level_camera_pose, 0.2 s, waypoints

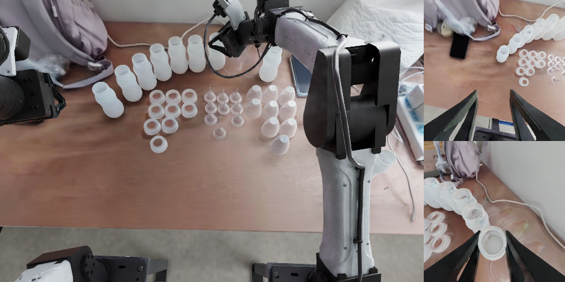R 10 465 535, -72 54 43, 50 0 86, 40. L -291 335 233, -9 86 50, 98 0 18, 52. Camera 564, 0 90 43, 100 1 0
R502616384428554543550500586040 L427584308491586550598500518052

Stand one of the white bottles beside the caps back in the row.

R502616384427554542550500586018 L427584308491586550598500517053
